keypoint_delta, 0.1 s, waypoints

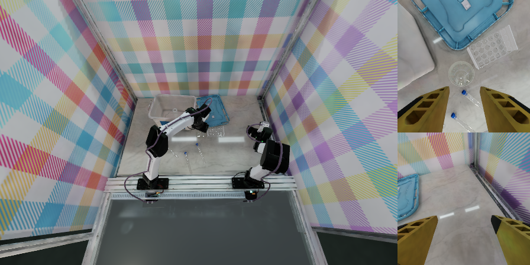R 412 877 542, 15 45 88, 97 13 -22, 93. L 4 835 524, 15 95 26, 90 -2 -44, 49. Camera 963, -1 86 51, 100 2 0

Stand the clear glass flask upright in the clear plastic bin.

R500500500499499500500499501 L504541512486505492494502488
